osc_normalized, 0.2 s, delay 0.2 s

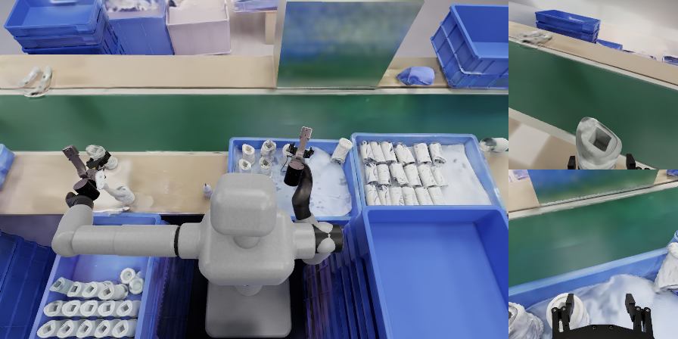R 466 -247 184, 80 -29 -53, -34 -94 1, 69. L 472 688 107, 88 22 -42, 32 -93 18, 70. Camera -199 -11 1237, 47 -2 -88, -2 -100 1

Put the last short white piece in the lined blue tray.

[0.000, 0.000, 0.000, 0.000, 0.000, 0.000, -1.00, 0.015, 0.006, 0.001, 0.001, 0.005, 0.002, 0.15]
